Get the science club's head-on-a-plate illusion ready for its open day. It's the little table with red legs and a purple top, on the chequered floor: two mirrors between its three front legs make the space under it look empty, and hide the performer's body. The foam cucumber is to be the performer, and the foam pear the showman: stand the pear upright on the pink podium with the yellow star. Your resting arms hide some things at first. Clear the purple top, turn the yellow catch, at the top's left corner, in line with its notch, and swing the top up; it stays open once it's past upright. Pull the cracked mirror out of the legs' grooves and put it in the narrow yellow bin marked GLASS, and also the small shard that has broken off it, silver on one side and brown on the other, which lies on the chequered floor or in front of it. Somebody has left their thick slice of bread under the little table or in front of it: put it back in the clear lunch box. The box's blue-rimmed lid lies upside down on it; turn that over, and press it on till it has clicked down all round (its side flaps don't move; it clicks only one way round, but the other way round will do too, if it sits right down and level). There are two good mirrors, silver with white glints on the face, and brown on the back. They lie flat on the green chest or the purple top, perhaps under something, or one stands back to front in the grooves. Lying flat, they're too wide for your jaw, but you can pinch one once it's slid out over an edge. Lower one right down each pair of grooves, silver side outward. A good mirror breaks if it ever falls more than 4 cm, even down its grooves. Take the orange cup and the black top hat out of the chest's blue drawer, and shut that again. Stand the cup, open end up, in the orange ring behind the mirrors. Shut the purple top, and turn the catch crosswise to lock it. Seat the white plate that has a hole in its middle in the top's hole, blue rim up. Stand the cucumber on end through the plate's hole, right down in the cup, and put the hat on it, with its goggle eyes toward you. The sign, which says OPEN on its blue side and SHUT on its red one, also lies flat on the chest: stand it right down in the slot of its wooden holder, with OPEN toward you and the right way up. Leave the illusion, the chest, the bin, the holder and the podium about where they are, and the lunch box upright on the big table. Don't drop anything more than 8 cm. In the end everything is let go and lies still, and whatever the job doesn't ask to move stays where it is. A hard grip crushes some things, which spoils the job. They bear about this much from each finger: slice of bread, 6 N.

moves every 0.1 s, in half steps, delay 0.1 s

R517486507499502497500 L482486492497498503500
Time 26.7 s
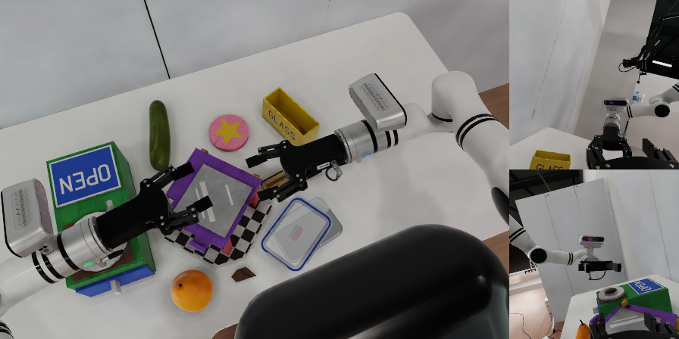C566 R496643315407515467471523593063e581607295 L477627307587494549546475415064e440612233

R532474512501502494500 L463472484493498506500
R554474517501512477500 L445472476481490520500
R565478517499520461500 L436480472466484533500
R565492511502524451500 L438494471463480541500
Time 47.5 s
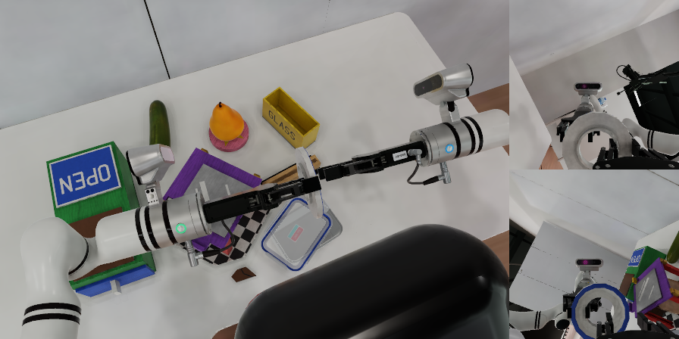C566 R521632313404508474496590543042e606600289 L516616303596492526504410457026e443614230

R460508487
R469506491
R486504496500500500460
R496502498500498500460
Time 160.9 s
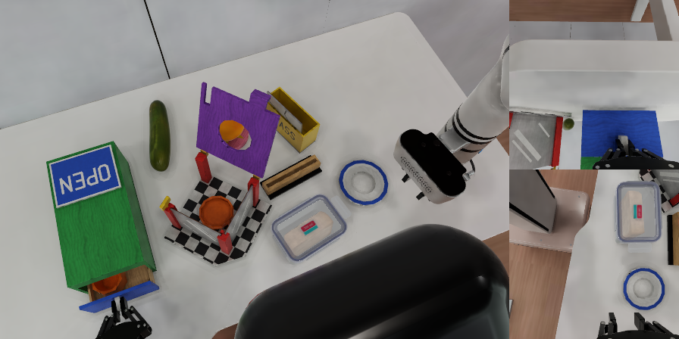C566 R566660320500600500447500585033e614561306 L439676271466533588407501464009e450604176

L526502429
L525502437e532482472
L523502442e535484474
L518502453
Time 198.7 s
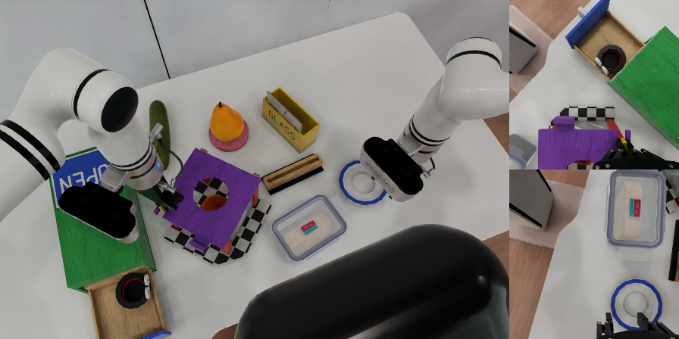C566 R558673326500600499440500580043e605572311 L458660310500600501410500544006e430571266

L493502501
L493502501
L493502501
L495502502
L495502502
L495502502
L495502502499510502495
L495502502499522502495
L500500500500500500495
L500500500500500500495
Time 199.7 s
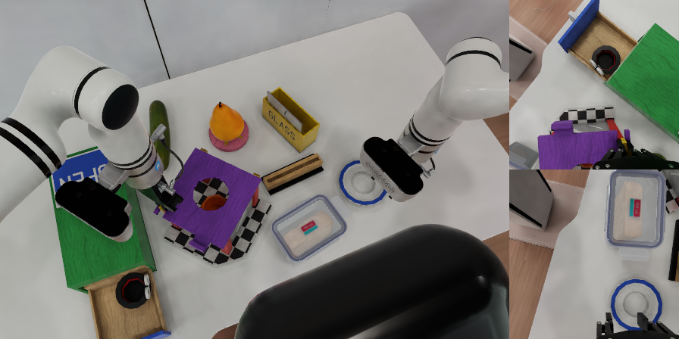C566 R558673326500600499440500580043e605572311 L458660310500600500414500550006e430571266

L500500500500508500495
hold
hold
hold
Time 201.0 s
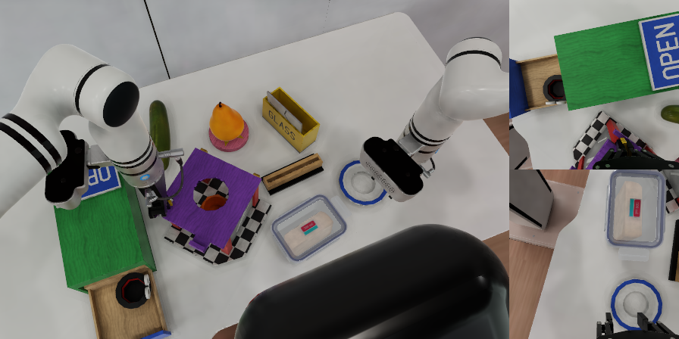C566 R558673326500600499440500580043e605572311 L458660310500600499493501600006e431569267

L499500502502572501495e499510497
L498500499500550500495
L499500502500532500495
L499500502500514500517
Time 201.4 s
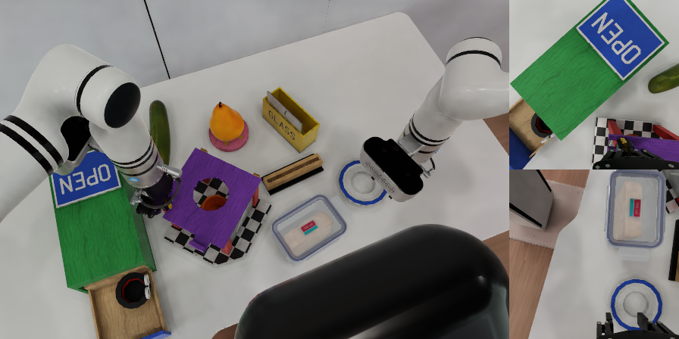C566 R558673326500600499440500580043e605572311 L458660310500600500539500592006e431570266

L500500500500502500517
L498500499500500500514
hold
hold
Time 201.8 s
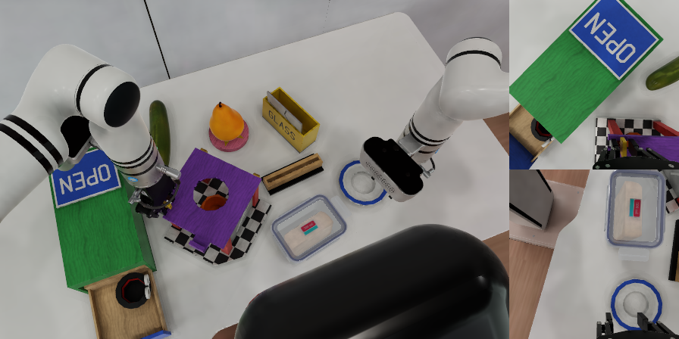C566 R558673326500600499440500580043e604573311 L458660310500600499542500591021e431570267

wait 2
R500524500
R500548500
R500566496500498500500
R497572497
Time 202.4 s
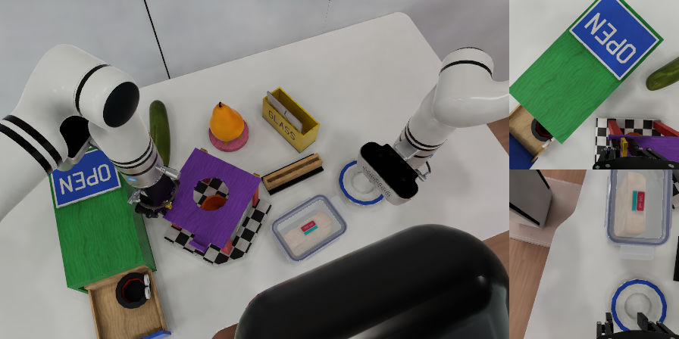C566 R558679327500600500440500580043e603576310 L458660310500600499542500591021e431570266

R498556495
R498538495
R499518497500500500470
R501506498501500498470
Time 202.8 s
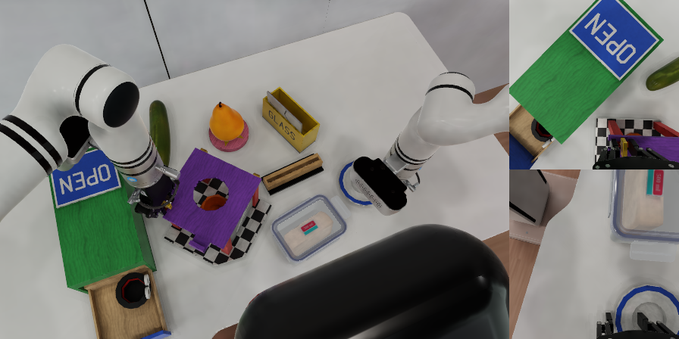C566 R558689326500600500439500580038e601582309 L457660310500600500542500591021e430570266

R501502498501500498479
R501502498500500500487
R501500498500500500487
R501500498500500500487
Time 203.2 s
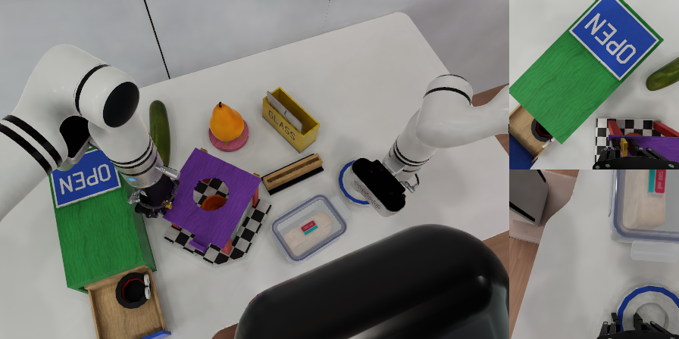C566 R558689326500600500440500580026e601582309 L457660310500600500542500591021e430570266

hold
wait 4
R499480502 L499480502
R497458501 L499460502502502501500
R475430513 L475456509508520506524
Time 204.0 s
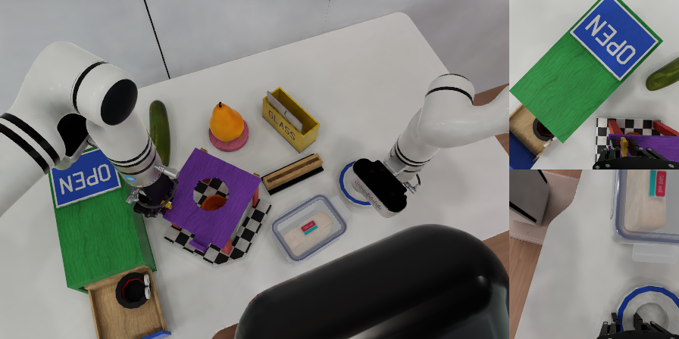C566 R558687326500600500440500580026e601581309 L457658310500600500543500590021e429569266

R457414523 L451464514515536511524
R439406530 L431476518518542514528
R437406530 L429486518520546515515
R427406528 L428490517520546515509
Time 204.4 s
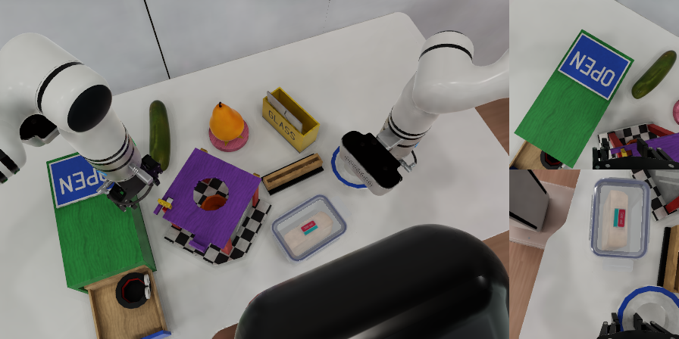C566 R549671329500600500440500580026e597573314 L448652313494599511566495575052e423564262

R424408524 L428490517520546515500
R410428501 L427488519520546515500
R399448481 L428488517520546515500
R392474458e408510511 L428490515518544514500
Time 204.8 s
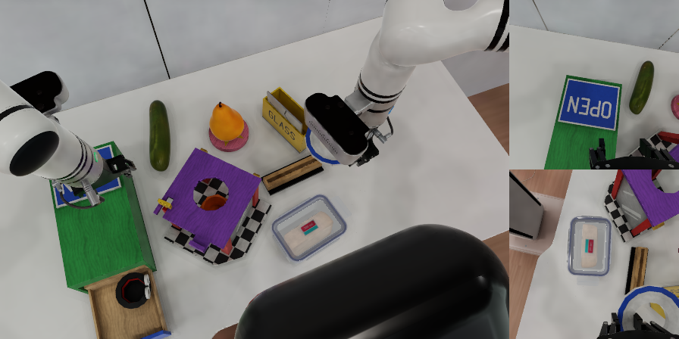C566 R534655332501600501441500581026e584566320 L435649317491596528589495545057e414562251

R391488449e403518502 L431490514517542512500
R392500438 L446492509514530508500e473506447
R393498441 L460494507510520507500e482508460
R394498442 L482500501506510502500
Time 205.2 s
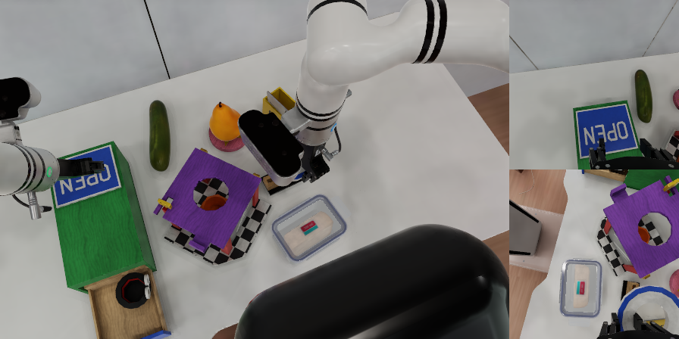C566 R513653322500600500441500581026e565568320 L423647320493591540598500518057e407561241

R394498442 L493500501
R394500448
R394500452
R413498465
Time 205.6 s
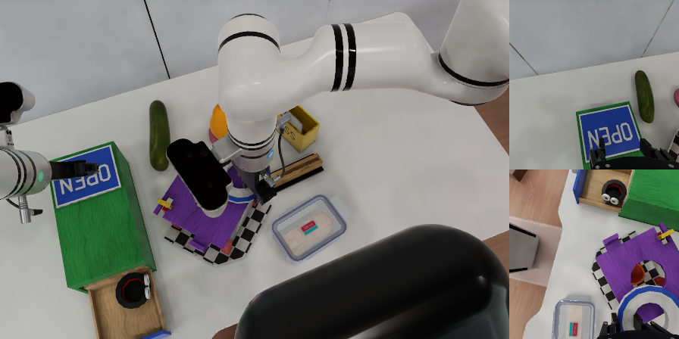C566 R493653313501600501441500581026e546568314 L421647320493590542599500516057e406562238

R432498471
R466498483
R486498487
R498500495
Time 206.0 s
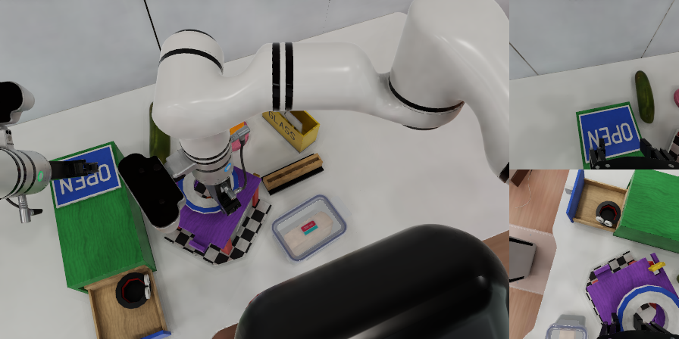C566 R482653309500600501440499580026e534567308 L421647320493590542599500516057e406562238

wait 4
R499510497
R501522498
R503528499
R502530501
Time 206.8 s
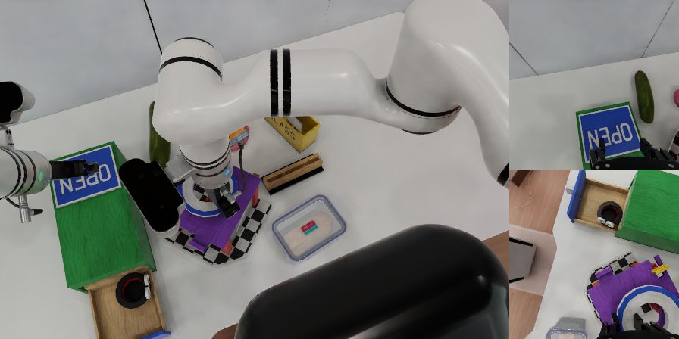C566 R482655309500600501440500580026e534568307 L421647320493590542599500516057e407562238

R500518500
R503508499
hold
hold
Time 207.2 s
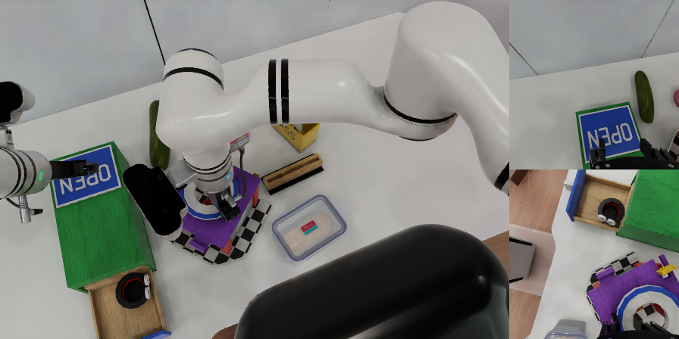C566 R482658308500600500439500580026e534570307 L421647320493590542599500516057e407562238

hold
R501504503
R501506503
R501508503
R500510500
R500510500
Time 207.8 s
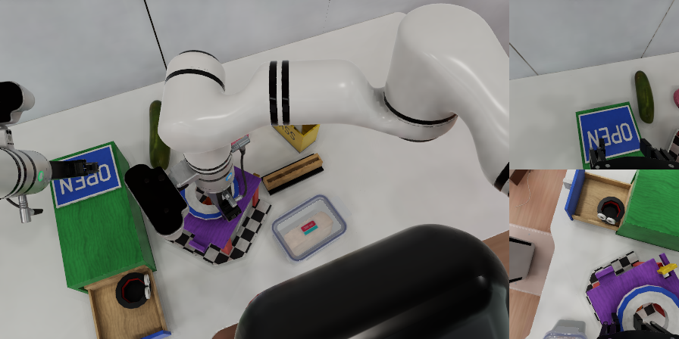C566 R482659309500600501440500580026e534571307 L421647320493590542599500516057e407562238

R500510500
R502506501
hold
hold
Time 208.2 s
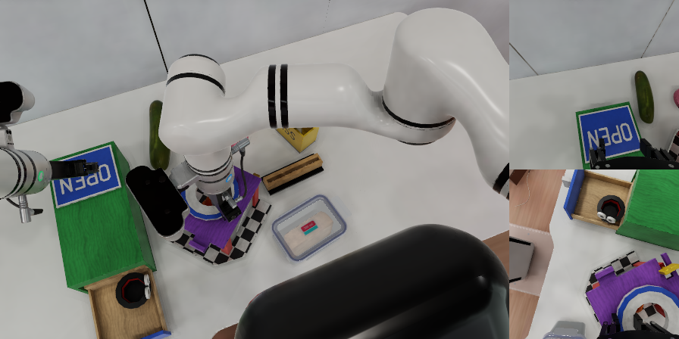C566 R482660309500600501440500580026e534571307 L421647320493590542599500516057e407562238

hold
R501500498497500501516
R501500498497500501516
R500500500500502500513 L516500513
L533500529
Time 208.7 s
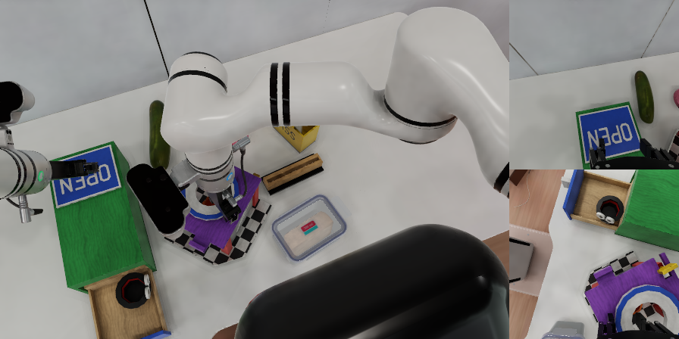C566 R482660309499600500440499580038e534571307 L422647321493590542599500516057e407562240

R506478496 L559500549
R510458498 L573500562
R541446516 L587500572
R573448527 L588502575
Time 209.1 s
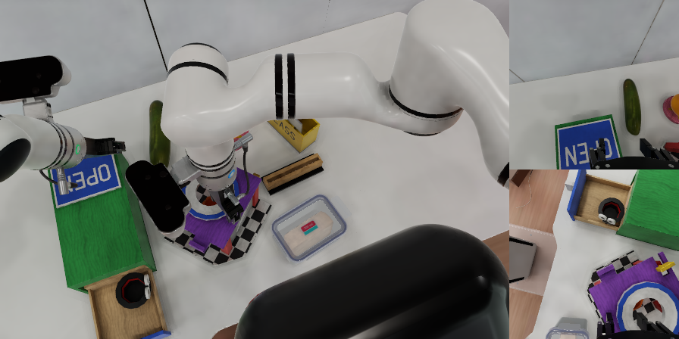C566 R484655309500600500440500580041e537569309 L433647331493590542599499517057e414565251

R600458541 L574536560
R606464543 L559568545
R613474542 L533596519
R613482542 L521602507
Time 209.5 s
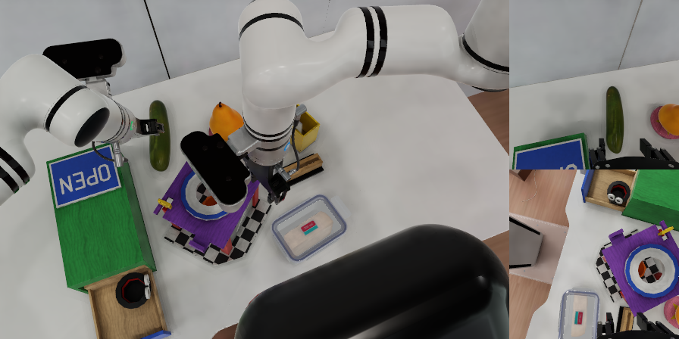C566 R503647315500600500439500579041e555566318 L445656343493590543599500516057e425571262

R615492541 L506588496
R613496540 L504568495
R614504538 L503534499
R612510539 L502514496
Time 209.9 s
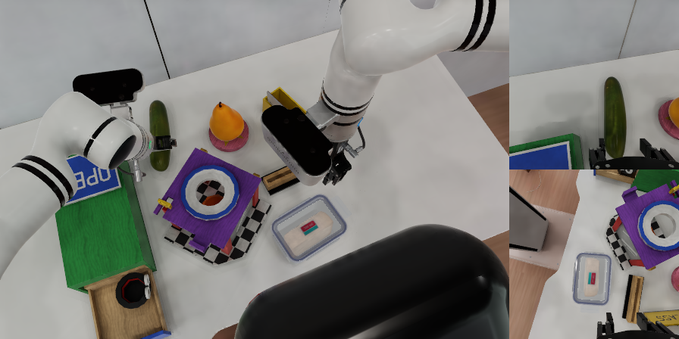C566 R525646322500600500439500579041e577565321 L446671343494590542599500516057e431579263

R611528537 L500500500
R605542534
R601548533
R600550530
